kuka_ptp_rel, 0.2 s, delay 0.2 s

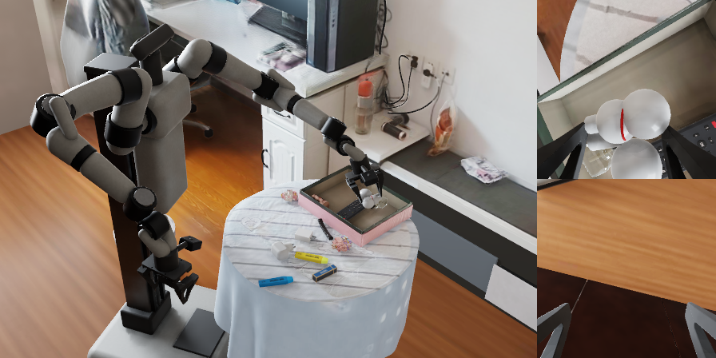R joints -75 102 -90 -109 3 8 -58, 247 -453 179, -1 0 -100, 98 -22 -1, 89. L joints -44 34 -43 -81 2 45 -40, 599 203 102, 41 -15 -90, -81 -52 -28, 60. Camera 846 -1387 1249, -29 77 -56, 94 35 0

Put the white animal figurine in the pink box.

L: PTP_REL {A1 0.46, A2 -2.29, A3 1.25, A4 3.78, A5 -1.92, A6 -1.80, A7 0.15}
L: GRIP(49.3)
